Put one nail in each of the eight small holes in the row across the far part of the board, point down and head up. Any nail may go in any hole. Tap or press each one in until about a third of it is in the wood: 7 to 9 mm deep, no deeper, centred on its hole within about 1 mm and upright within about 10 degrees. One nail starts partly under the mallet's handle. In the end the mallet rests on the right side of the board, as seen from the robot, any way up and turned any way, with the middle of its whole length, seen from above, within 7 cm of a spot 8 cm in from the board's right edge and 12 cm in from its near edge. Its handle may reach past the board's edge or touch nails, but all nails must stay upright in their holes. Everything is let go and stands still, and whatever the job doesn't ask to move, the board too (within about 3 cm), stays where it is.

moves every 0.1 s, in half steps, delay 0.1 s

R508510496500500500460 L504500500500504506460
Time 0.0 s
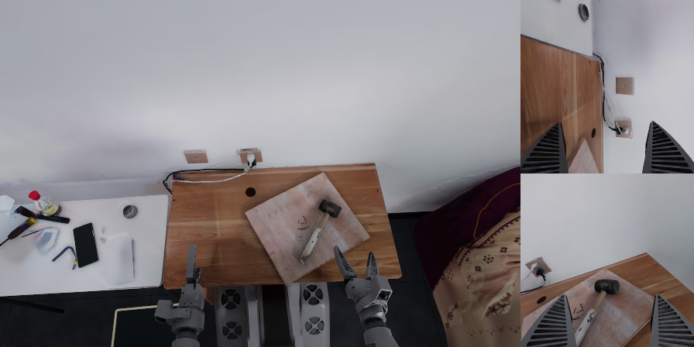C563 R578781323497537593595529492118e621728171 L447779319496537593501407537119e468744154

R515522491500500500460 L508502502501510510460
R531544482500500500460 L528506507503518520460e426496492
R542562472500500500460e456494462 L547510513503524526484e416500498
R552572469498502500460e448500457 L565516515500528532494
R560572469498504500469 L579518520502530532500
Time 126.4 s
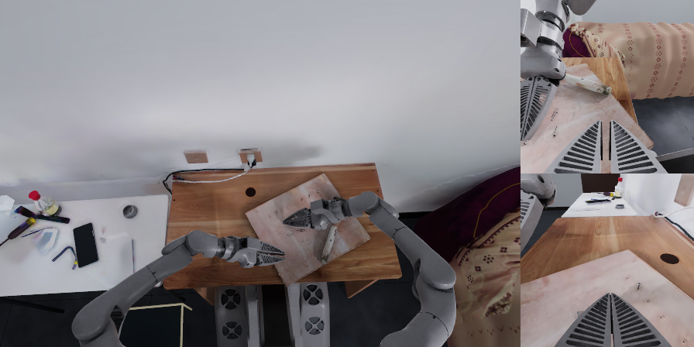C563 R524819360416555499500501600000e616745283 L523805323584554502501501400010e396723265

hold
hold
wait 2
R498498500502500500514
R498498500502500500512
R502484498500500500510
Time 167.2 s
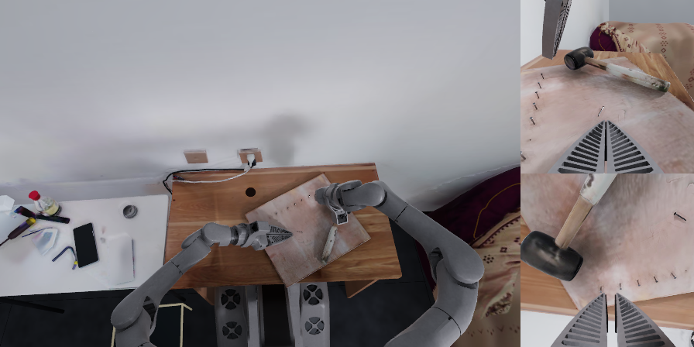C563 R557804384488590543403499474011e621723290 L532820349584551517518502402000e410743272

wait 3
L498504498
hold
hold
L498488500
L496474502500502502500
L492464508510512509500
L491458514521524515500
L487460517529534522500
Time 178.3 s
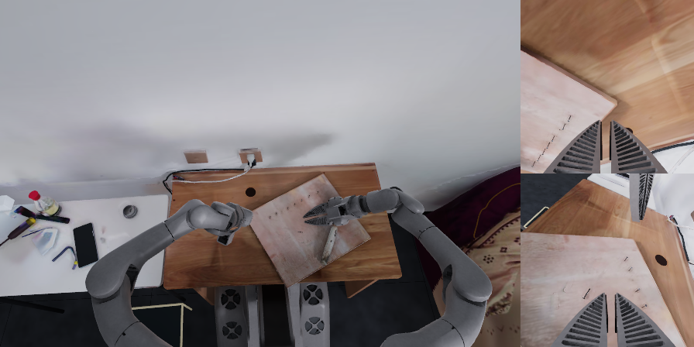C563 R544809360428569506480470593011e630733275 L487806366519590540410500544011e409703286

R490530465469538526500
R492530468471534522500
R493528474475528519500
R493528480479522515500
R495526486485514509500
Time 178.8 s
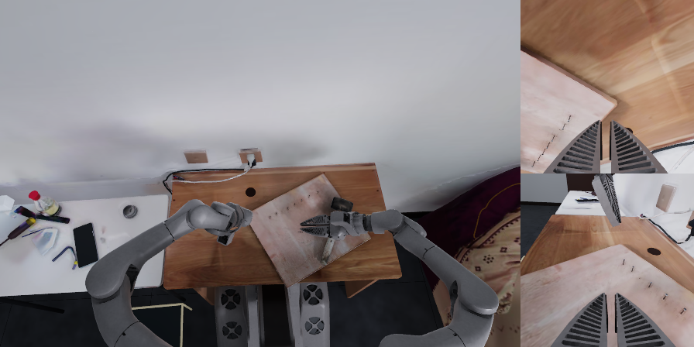C563 R540814354417554515513493599011e634736266 L487806366519590540410500544011e409703286

R495524488490510505500
R496514494494506504500
R498508494
R500504496
R500504498
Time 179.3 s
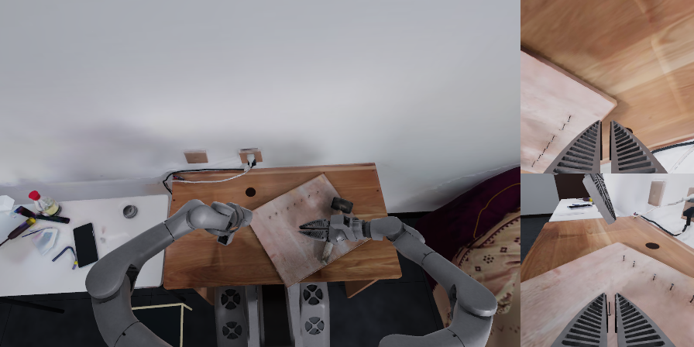C563 R540817352416552517520500598011e634737264 L487806366519590540410500543011e409703286

R500504498
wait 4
R500506498500498500500
R498512496
R496510498
R498508500
R500506502
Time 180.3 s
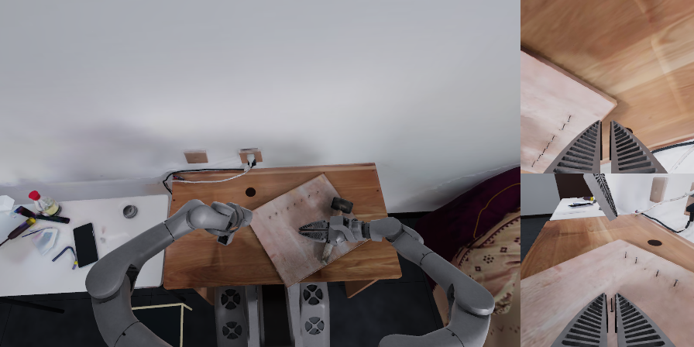C563 R540819352416552516519501598011e633738264 L487806366519590540410500543011e409703286

R498506500
hold
hold
hold
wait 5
R500504500502498498488
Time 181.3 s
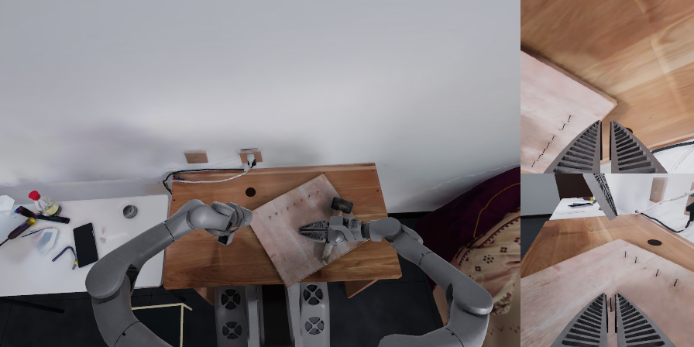C563 R539820352416551516519500598011e633739264 L487806366519590540410500543011e409703286

R500504500502498498488
R500502498
R502502498
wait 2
R500486500
R500472502
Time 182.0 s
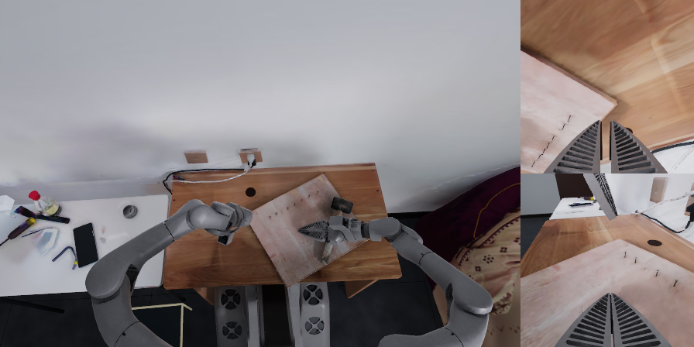C563 R539819352416552516519500598000e633739265 L487806366519590540410500543011e409703286

R498462508513486489500
R493458514523472481500
R487454525531464476500
R483460527534460472500
R478462529536458470500
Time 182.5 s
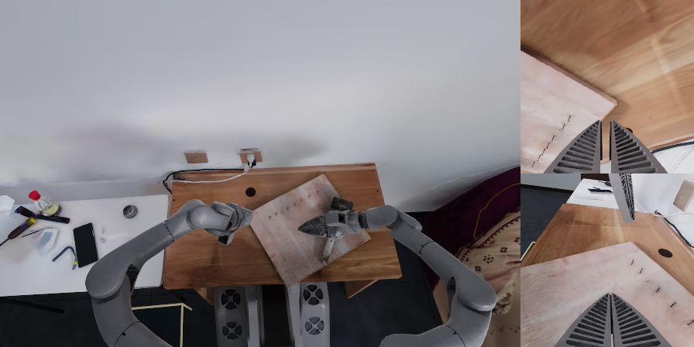C563 R539813353422563507496484599000e632735270 L487806366519590540410500543011e409703286

R478464529538456470500
R476468529538456470500
R473468527538454472500
R471470526538454472500e465492548
R471474524538454470500e466490544
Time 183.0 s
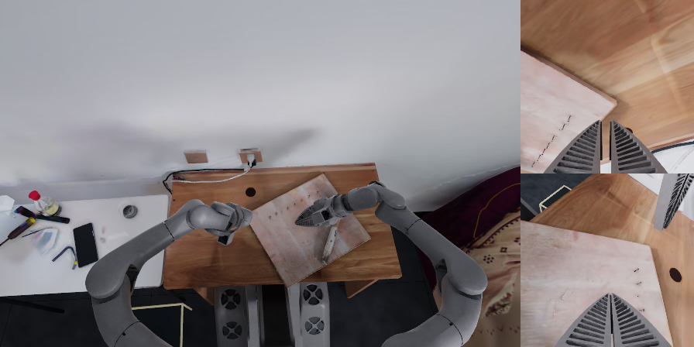C563 R535809359442581503453463580000e626731282 L487806366519590540410500543011e409703286

R471484517534454470500
R471486519534454470500
R473488519536454470500
R471490517536454470500
R473494517536454470500
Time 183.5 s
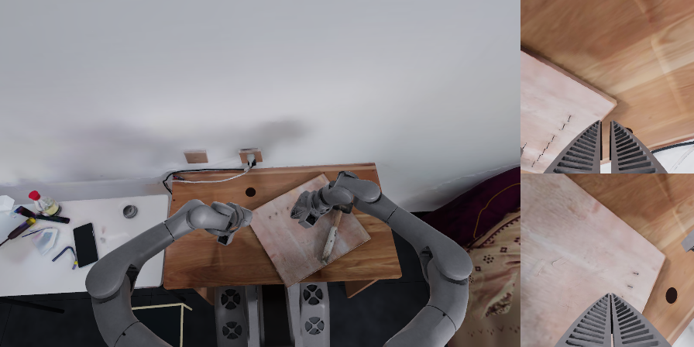C563 R531807365465593512417463542000e617728292 L487806366519590540410500543011e409703286

R473496517536452470500
R473498515534452470500e473474527
R473500515534454470500e473474525
R473496521533458474500
R475502515529460476500
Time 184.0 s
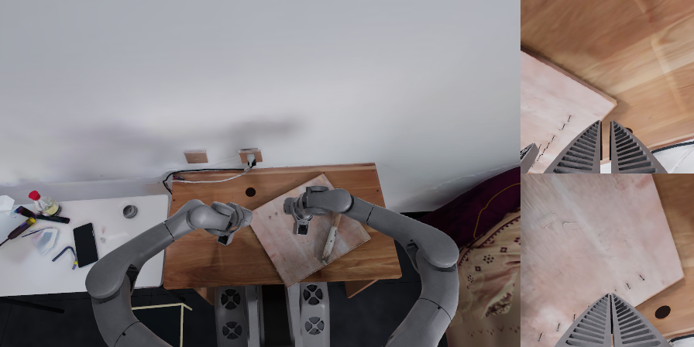C563 R526808370484594531401484497000e610724298 L487806366519590540410500544011e409703286

R480510507523468479500
R482512503519474483500
R488518503511484491500
R490526501502494496500e490496505
R496518502e494492506
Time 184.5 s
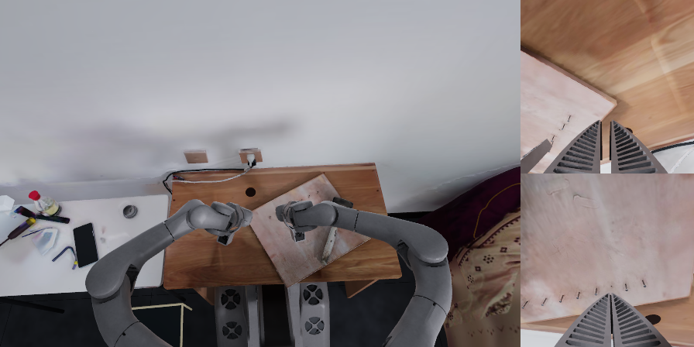C563 R523812371489590542403501474000e607724300 L487806366519590540410500544011e409703286

R493494510
R496492508
R498496504
R498496504
R498496502
hold
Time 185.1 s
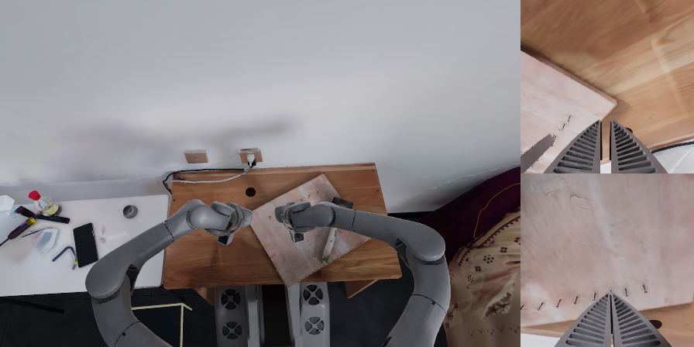C563 R522814372490590543403501474000e606724301 L487806366519590540410500544011e409703286

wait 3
R500506500
R500514500
R500512500
R500512500
R500512500
R502512500
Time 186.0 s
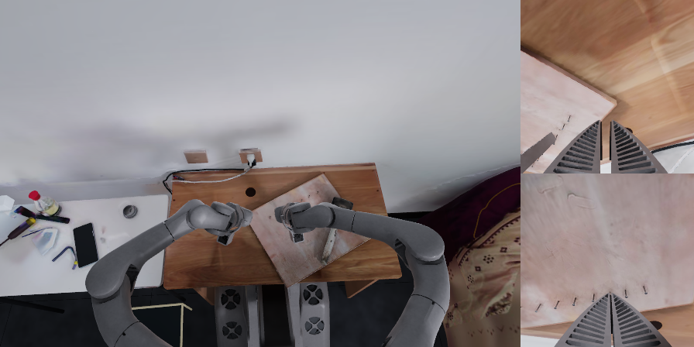C563 R522815372489590543403501474000e606724301 L487806366519590540410500544011e409703286

R502510500e500492502
R500510500e500490502
R498502506
R498504502
R500506500
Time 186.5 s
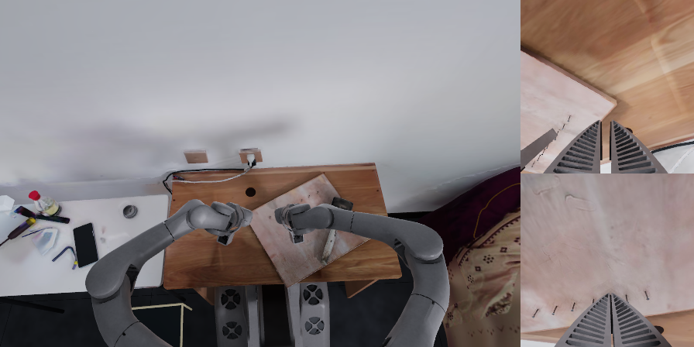C563 R522817372489590543403501474000e605724301 L487806366519590540410500544011e409703286

R500508500
R502508500
R502504500
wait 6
R500500500500500500514
R500498502500500500512
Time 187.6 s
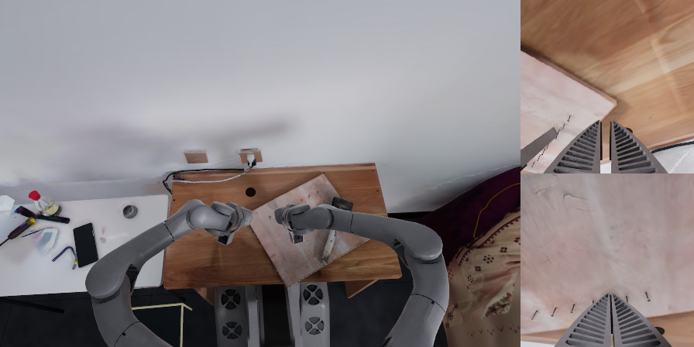C563 R522818372489590543403501474001e605724301 L487806366519590540410500544011e409703286

R498492506500500500509
R495486510
R495486510
R493486510
R494490506
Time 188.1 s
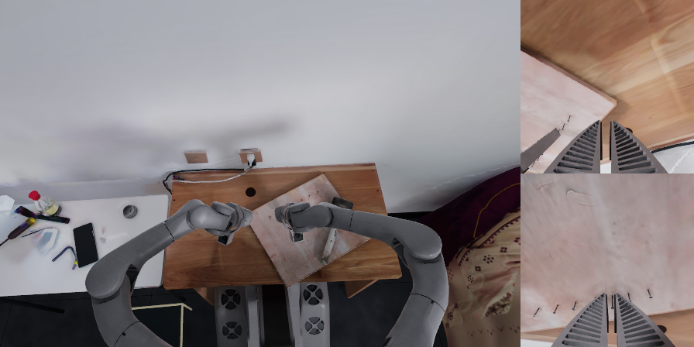C563 R523817373490590543403501474010e605723302 L487806366519590540410500544011e409703286

R494492504
R494492502
R494492502
R494492502
R496496502
R498496500
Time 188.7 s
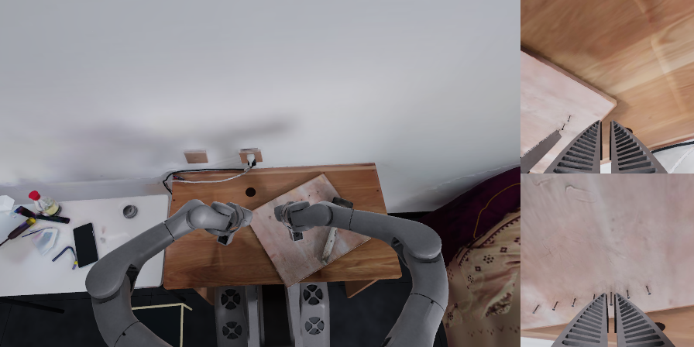C563 R522817374489590543403501474010e604723302 L487806366519590540410500544011e409703286

hold
hold
hold
hold
R500500500500500500490
R502500500500500500490
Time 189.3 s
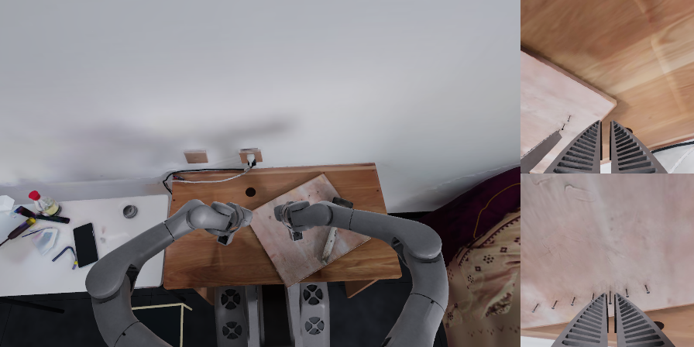C563 R522816374489590543403501474006e604723302 L487806366519590540410500544011e409703286

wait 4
R500506500
R502510498
R502514496
R502514496
R502514494
